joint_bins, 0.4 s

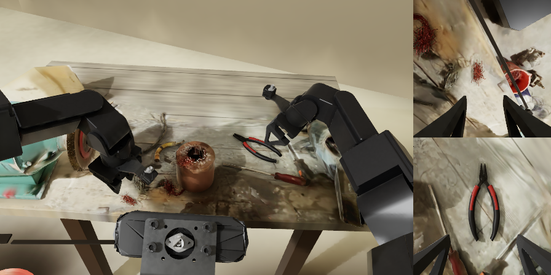R joints -61 22 44 -42 -48 46 65, 625 -197 95, 24 35 -91, 81 -58 0, 79. L joints 79 -36 -95 83 51 -67 -56, 434 180 94, -1 -1 -100, -88 48 0, 42. Camera -23 -16 729, 70 1 -72, 4 -100 3

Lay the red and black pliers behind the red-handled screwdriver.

127 127 129 130 129 130 127 203 128 128 128 128 128 128 128 111
